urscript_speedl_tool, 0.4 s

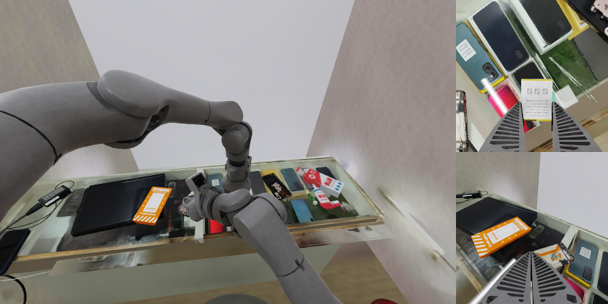R -157 546 429, -54 61 58, 73 0 68, 0. L 26 623 456, 0 100 0, 90 0 -43, 56. Base. Camera 640, -1 61 79, 100 1 0

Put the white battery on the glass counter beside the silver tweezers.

speedl(in_tool([0.000, 0.000, 0.000, 0.00, 0.00, 0.00]), a=5) # right
rq_move(255) # right
speedl(in_tool([-0.006, -0.001, 0.003, 0.00, -0.02, 0.01]), a=5) # left
rq_move(108) # left
set_base([0.000, 0.000, 0.000])
